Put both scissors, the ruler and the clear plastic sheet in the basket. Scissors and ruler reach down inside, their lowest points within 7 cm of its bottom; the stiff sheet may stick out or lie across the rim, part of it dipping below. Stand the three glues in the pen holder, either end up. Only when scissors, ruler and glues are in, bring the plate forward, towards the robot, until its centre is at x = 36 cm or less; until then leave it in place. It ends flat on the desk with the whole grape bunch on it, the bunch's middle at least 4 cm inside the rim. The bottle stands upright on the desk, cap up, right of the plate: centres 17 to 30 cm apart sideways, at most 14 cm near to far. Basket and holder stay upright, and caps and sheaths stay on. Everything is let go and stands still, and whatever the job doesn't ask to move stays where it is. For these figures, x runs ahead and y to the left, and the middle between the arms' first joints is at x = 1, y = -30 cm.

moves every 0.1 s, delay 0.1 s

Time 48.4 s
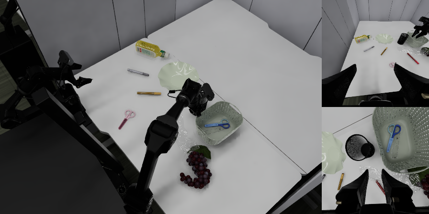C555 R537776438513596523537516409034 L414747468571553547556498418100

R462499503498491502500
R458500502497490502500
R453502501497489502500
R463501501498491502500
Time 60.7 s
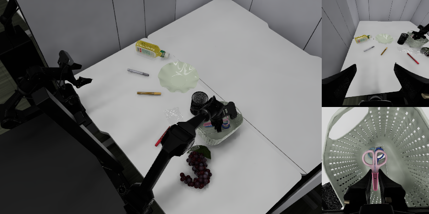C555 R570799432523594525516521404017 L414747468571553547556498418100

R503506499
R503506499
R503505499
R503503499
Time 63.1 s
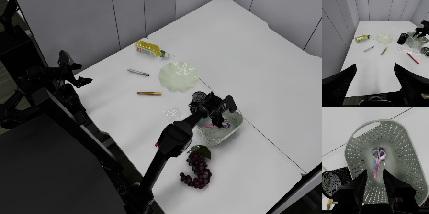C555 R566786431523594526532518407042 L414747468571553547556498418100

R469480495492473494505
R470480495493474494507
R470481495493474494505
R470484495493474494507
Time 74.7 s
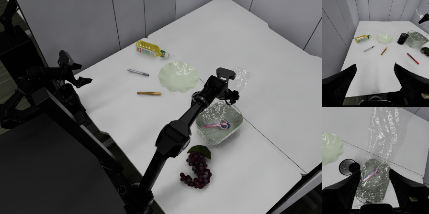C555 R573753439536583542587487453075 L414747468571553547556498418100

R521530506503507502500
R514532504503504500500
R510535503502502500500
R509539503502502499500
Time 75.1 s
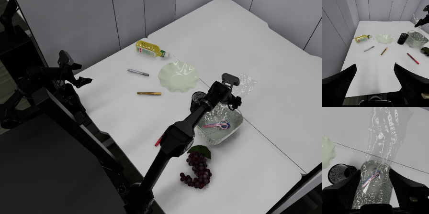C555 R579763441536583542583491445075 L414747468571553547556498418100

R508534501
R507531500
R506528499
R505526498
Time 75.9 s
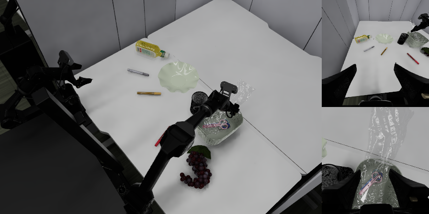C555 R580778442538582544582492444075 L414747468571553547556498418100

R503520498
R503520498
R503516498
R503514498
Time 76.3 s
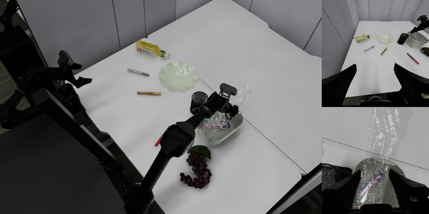C555 R580781442538581544582492444075 L414747468571553547556498418100

R503512497
R503512497500500500518
R503511497500500500518
R503510497499500500509
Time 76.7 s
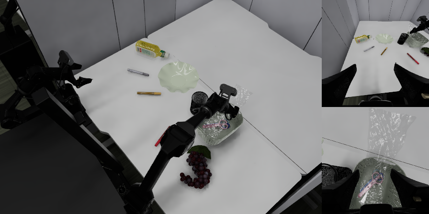C555 R580782442538581544582492443087 L414747468571553547556498418100

R502507498
R501506499
R501503500
hold
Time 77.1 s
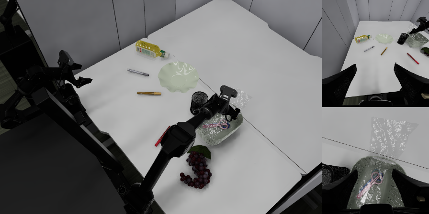C555 R581784441538582544582492443092 L414747468571553547556498418100

hold
hold
hold
R495481499
R491463498499500502500
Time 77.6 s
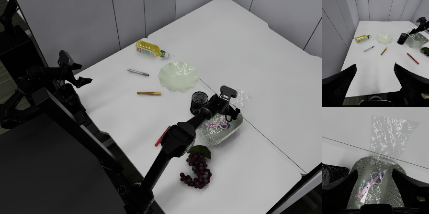C555 R581784441538582543582492443092 L414747468571553547556498418100

R476464496497500505495
R464468495497500507495
R455477495496500508495
R463488497497500507500
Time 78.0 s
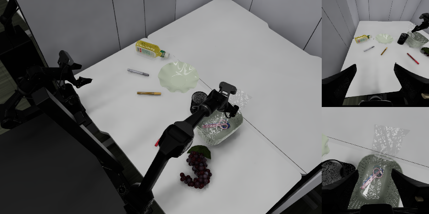C555 R575775439534585541582494443087 L414747468571553547556498418100

R462496495496500508495
R459499493495500508495
R453499491494500509495
R461497494496500507495
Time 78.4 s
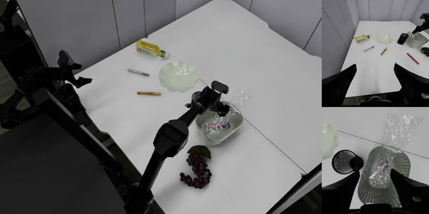C555 R564775437527589536583497444081 L414747468571553547556498418100

R461499495496500507495
R458501493495500508495
R453503491493500509495
R462502493494500507495
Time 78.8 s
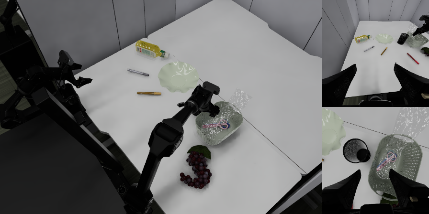C555 R552776435520593532583500445074 L414747468571553547556498418100

R462504493494500507495
R459506492493500507495
R454509491492500508495
R463506493494500506495
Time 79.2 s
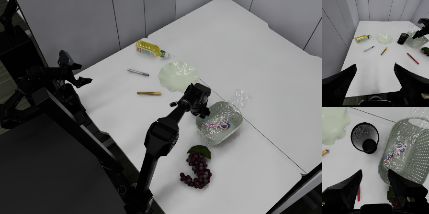C555 R540779433514596525584502446067 L414747468571553547556498418100

R463507493493500506495
R461509492492499506495
R456511490490499507495
R464509491492499506495
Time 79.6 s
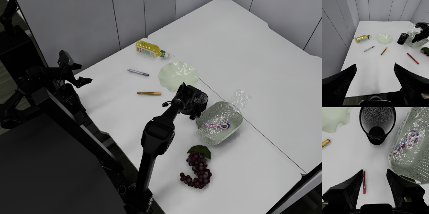C555 R529782432507598518585503447061 L414747468571553547556498418100

R466513491491500506495
R466519491489501506495
R466522490488501506495
R469522490488501505495
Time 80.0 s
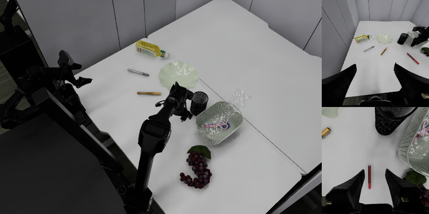C555 R519786431502599510585503447054 L414747468571553547556498418100

R478522492490502504495
R486521493491503504495
R491519494492503503495
R492515496493502503495
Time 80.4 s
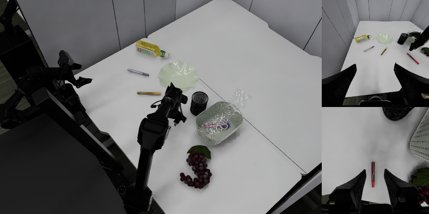C555 R513793429499600502584502447048 L414747468571553547556498418100

R494510498495502502495
R494507499496502502495
R494507498496502502495
R494507498496502502495
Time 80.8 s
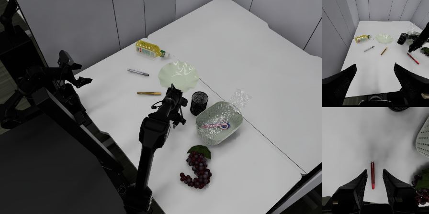C555 R513798428497600497583501445041 L414747468571553547556498418100

R494507498496502501500
R494505498496502501500
R494502499497501501500
R495499499
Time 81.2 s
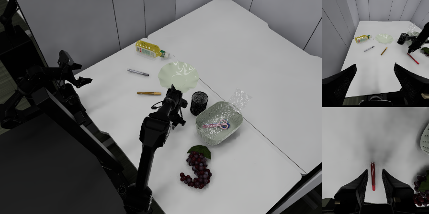C555 R512801428496600494582500443037 L414747468571553547556498418100

R495498499
R495498499
R495498499
R496499499
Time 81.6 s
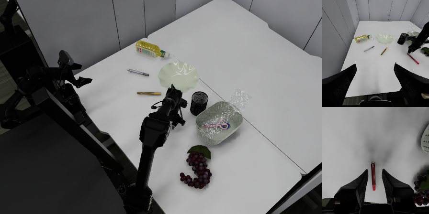C555 R512800428495600493582500443037 L414747468571553547556498418100

R498500499
hold
hold
hold
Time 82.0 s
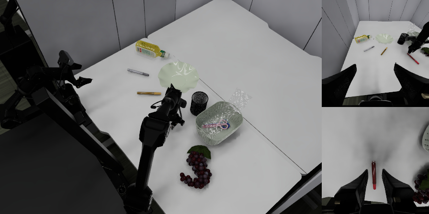C555 R511800428495600492582500443037 L414747468571553547556498418100

R498507499
R497513499499500500500
R496516499
R496515498499499500500
R498514498
R499513499
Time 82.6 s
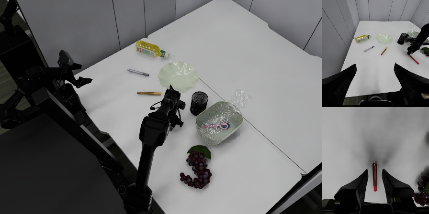C555 R510804427495599490582499443037 L414747468571553547556498418100

R500513499
R500513499
R500512499
R500511499
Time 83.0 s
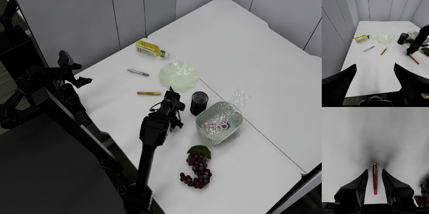C555 R510807427495599490582499443036 L414747468571553547556498418100

R500508499
R500506499
R500504498
R500504498
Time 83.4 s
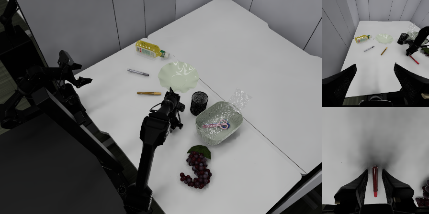C555 R510808428495599491582499443036 L414747468571553547556498418100

R500504498500500500464
R500503499500500500464
R500502499500500500479
R500502499500499500486
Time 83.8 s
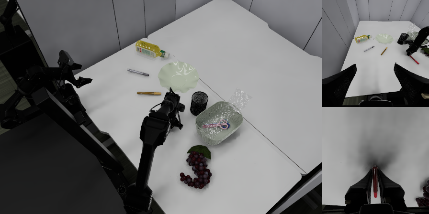C555 R510809427495599490582499443015 L414747468571553547556498418100

R500502499500500500486
R500502499500500500486
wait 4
R501482501502500499490
R502462502505500499490
R507445507512499496490
R511433513519499494490
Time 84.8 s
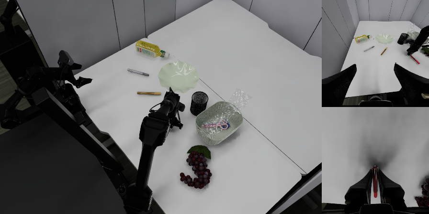C555 R510805427496600493582500443014 L414747468571553547556498418100

R515437516523498492490
R519445518524498491490
R521450519524498490490
R522451520524498489490
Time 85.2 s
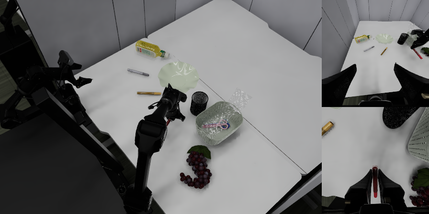C555 R513787432503599516584506446014 L414747468571553547556498418100

R522450520525498488490
R522449520525498488490
R523448520524498487490
R524447520524498486490
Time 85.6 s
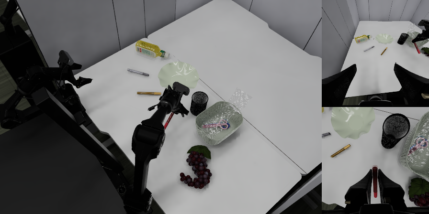C555 R518775438513591541586511449014 L414747468571553547556498418100

R525447521524498486490
R526447522524498485490
R529448524524499484490
R531450526524499484490
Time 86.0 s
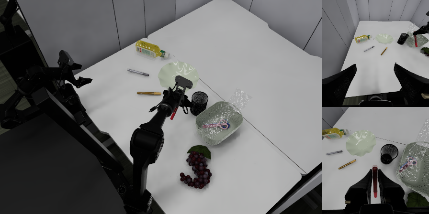C555 R525763445523575561588511453014 L414747468571553547556498418100

R533454528522500484490
R534459529520500484490
R529467525516500487490
R529471524515500488490
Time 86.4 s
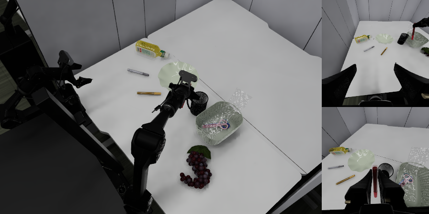C555 R534753454533556576589508456014 L414747468571553547556498418100

R527472523514501488490
R526473522513501489490
R523474519512501491490
R516478513509501493490
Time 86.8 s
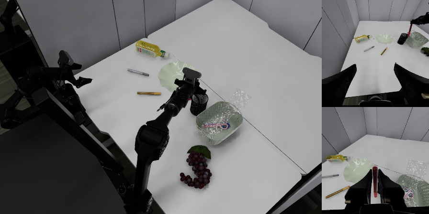C555 R542750460538543582590503456014 L414747468571553547556498418100

R514484509507501494490
R512489508506501494490
R512491508506500494490
R511491507506500494490
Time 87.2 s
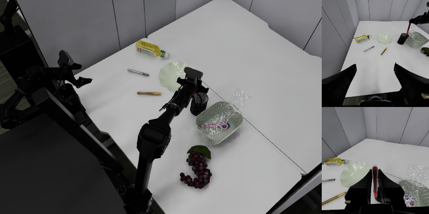C555 R544750463540538584590501456014 L414747468571553547556498418100

R511491506506501495490
R510491506506501495490
R510493505505500494490
R509493504504500495490
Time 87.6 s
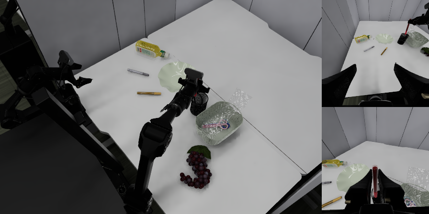C555 R546751465541533585590500457014 L414747468571553547556498418100

R507491502503500497490
R506491501502501498490
R505490501502501498490
R505489501502500498490
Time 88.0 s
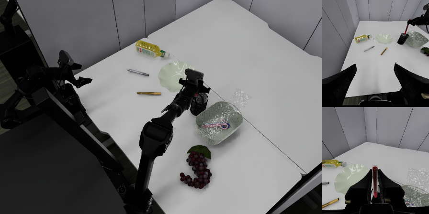C555 R547752466542531585590498457014 L414747468571553547556498418100

R505489501503500498490
R504490501
R503490501
R502493501
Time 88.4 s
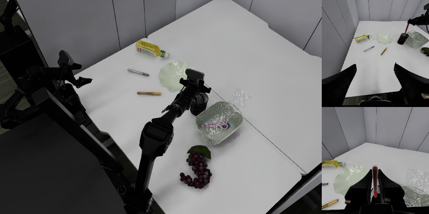C555 R548751466542530586590498457014 L414747468571553547557498418100

R501495501
R500497500
hold
hold
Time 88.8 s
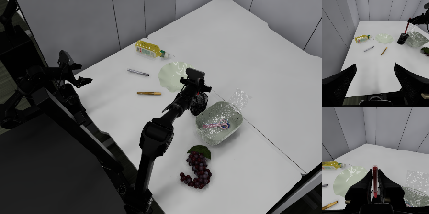C555 R548750466542528586590498456014 L414747468571553547557498418100

hold
R499515500
R499530500499500500490
R499533499
R498544498497500502490
R498545498
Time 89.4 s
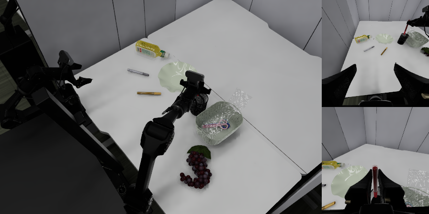C555 R549754467543527586590497456014 L414747468571553547557498418100

R498543499
R498537499
R498532498
R498527498
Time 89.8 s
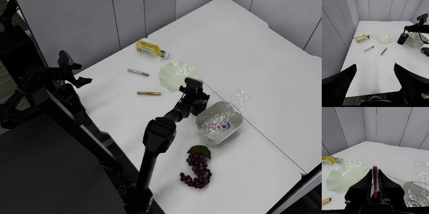C555 R548766466542528586590497457014 L414747468571553547557498418100

R498524498
R498521498
R498520498
R498519497
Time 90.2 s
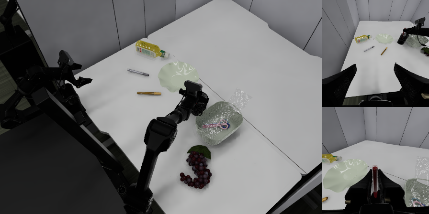C555 R548771466542527586590497457014 L414747468571553547557498418100

R498519497
R498519497
R498517498
R498515497
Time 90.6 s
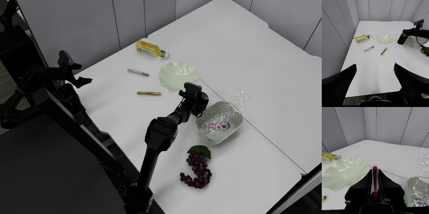C555 R548774466542527586590498457014 L414747468571553547557498418100

R498512497
R498510497499501501518
R498510497499501501518
R498510497498500501514
